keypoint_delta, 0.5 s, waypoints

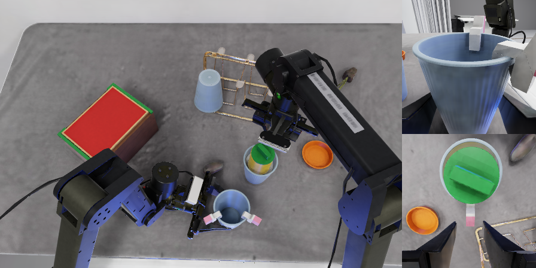R 158 712 353, 0 100 -2, -87 1 50, 32. L 49 817 184, 95 14 -27, -27 -1 -96, 69. Camera 864, -2 90 44, 100 3 0

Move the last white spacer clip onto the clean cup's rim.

R500534500503500502496499506 L500500500511500540489499460
